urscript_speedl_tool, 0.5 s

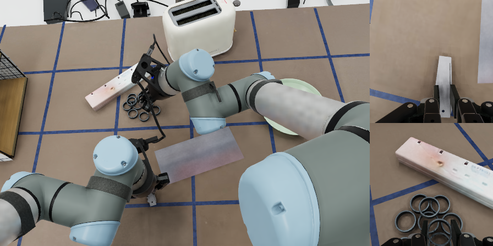R -179 771 454, -58 79 20, 34 1 94, 31. L -146 790 163, 0 100 1, 95 0 31, 17. Camera 813, -5 90 42, 100 6 0

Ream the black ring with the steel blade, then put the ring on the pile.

speedl(in_tool([-0.002, 0.000, 0.002, 0.00, -0.01, 0.01]), a=5) # right
rq_move(253) # right
speedl(in_tool([0.001, 0.000, 0.001, 0.00, 0.01, 0.01]), a=5) # left
rq_move(162) # left
